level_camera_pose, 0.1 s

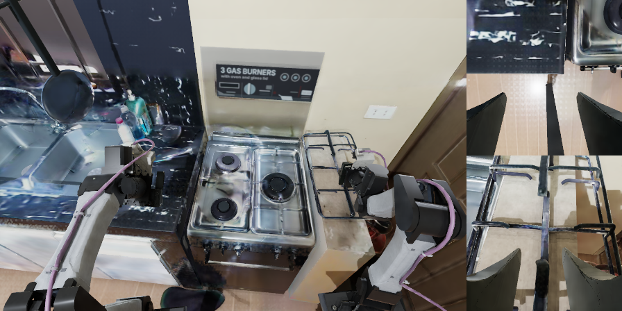R 422 741 585, 2 25 97, 100 -6 -1, 45. L -283 632 400, 5 82 57, 100 1 -10, 75. Camera 821, -2 74 68, 100 3 0
R605685396502525597600494499045 L429658350505582557600501490075

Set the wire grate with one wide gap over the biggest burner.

R606693398508526596600493494042 L429658350505582557600501491076
